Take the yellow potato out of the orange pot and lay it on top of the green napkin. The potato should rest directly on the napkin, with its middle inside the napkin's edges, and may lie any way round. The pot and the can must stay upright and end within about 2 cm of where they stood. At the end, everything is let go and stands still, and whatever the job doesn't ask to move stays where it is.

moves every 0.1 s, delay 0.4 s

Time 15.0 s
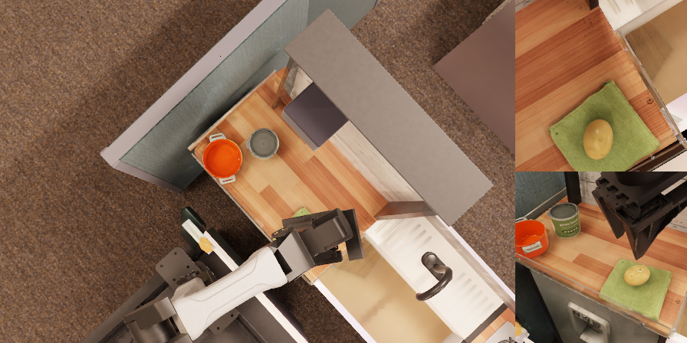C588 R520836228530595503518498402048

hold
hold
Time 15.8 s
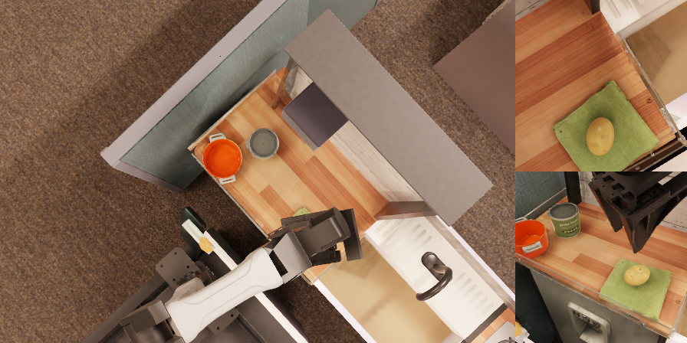C588 R520834229532595504517498402048

hold
hold
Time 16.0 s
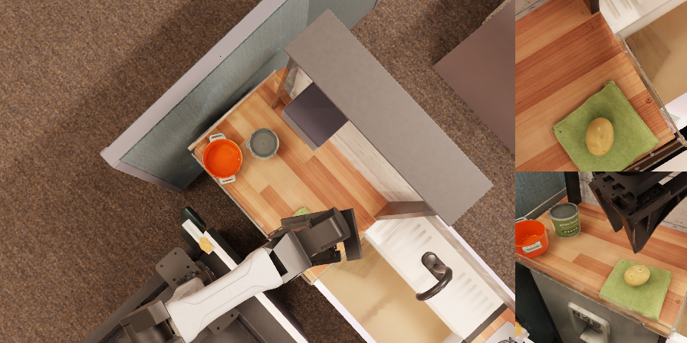C588 R520834229532595504517498402048

hold
hold
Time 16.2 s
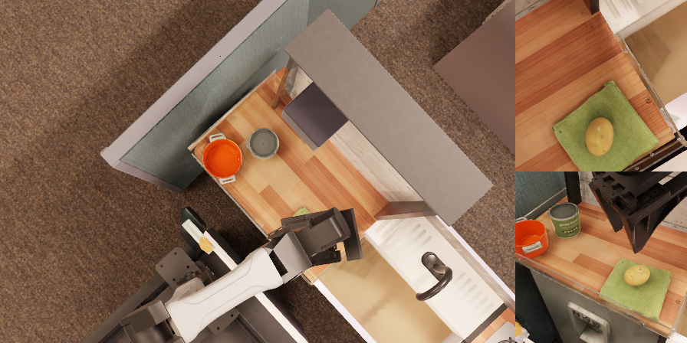C588 R520834229532595504517498402048

hold
hold
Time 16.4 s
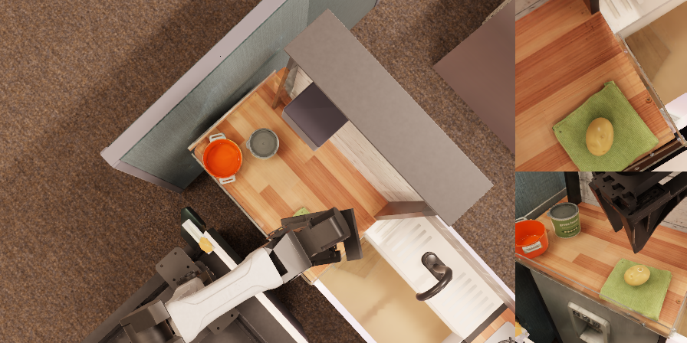C588 R520834229532595504517498402048

hold
hold
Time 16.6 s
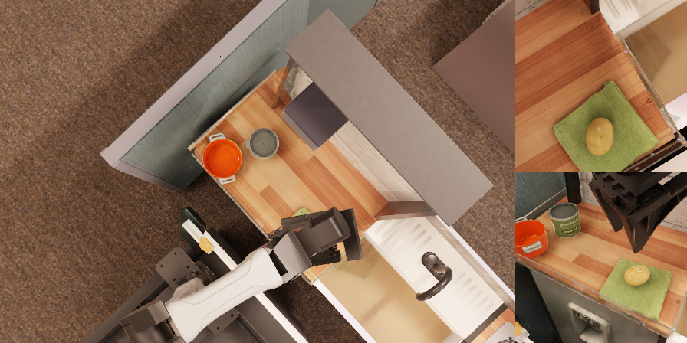C588 R520834229532595504517498402048

done
